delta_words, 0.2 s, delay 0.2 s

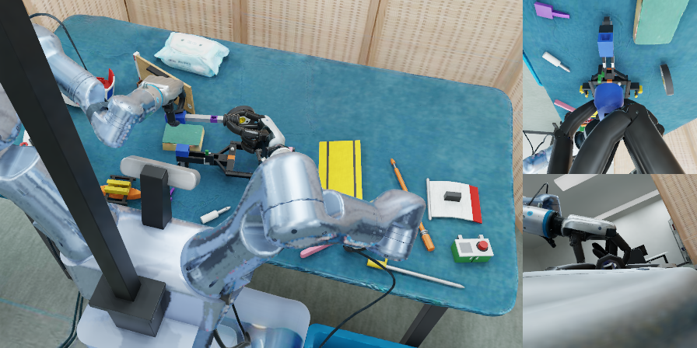R -61 881 801, -86 -44 26, 10 36 93, 27, tips -7 98 113, -25 119 141, -25 80 84, -39 82 69, -57 80 62. L -181 884 811, 51 86 -9, 12 3 99, 23, tips 25 94 113, 55 113 139, 46 80 85, 53 84 62, 67 80 48. Camera 1058, 1 80 59, 100 -1 0

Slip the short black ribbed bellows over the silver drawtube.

R left 8 away 2 tipaway 0 close 27t500500500 L left 1 close 23t500500500i500500500
